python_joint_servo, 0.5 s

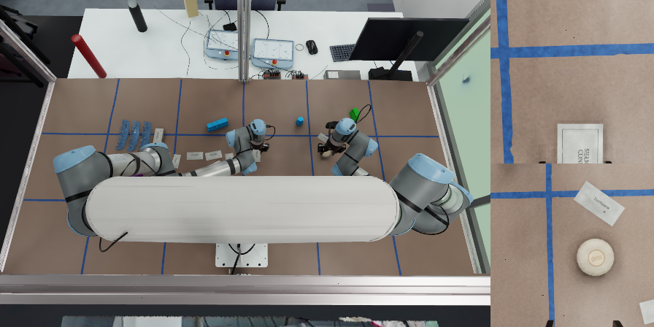R joints 51 -89 114 -84 122 51, 428 -451 139, 0 0 -100, -5 -100 0, 58. L joints -29 -156 -55 -101 -110 -68, 484 -76 25, 0 -1 -100, -6 -100 1, 58. Camera -160 4 1564, 35 -1 -94, -1 -100 1
right.servo_j([0.889, -1.545, 1.997, -1.467, 2.134, 0.897])
right.gripper.move(0.058)
left.servo_j([-0.501, -2.722, -0.968, -1.767, -1.913, -1.192])
left.gripper.move(0.058)

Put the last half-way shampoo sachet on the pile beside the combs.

right.servo_j([0.898, -1.560, 1.999, -1.458, 2.138, 0.889])
left.servo_j([-0.490, -2.747, -0.925, -1.792, -1.906, -1.201])
